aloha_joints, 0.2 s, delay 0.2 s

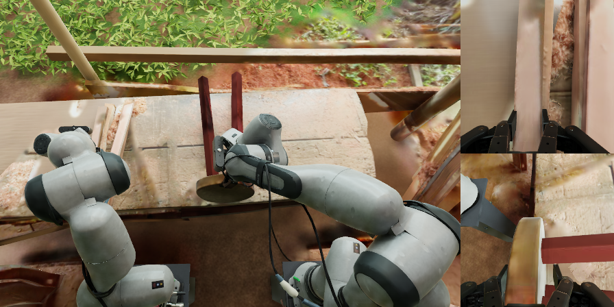R joints 74 -8 -40 -138 29 135 -77, 365 42 230, -16 41 -90, 99 5 -15, 63. L joints 7 33 24 -117 -58 155 77, 557 633 56, 34 0 -94, 0 -100 0, 37. Camera 27 31 1206, 41 -2 -91, -2 -100 1
[0.126, 0.577, 0.411, -2.041, -1.019, 2.707, 1.346, 0.41, 1.296, -0.133, -0.691, -2.417, 0.500, 2.353, -1.347, 0.71]

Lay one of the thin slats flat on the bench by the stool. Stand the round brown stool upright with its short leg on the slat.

[0.126, 0.577, 0.411, -2.041, -1.019, 2.707, 1.346, 0.00, 1.308, -0.192, -0.699, -2.522, 0.598, 2.526, -1.451, 0.70]
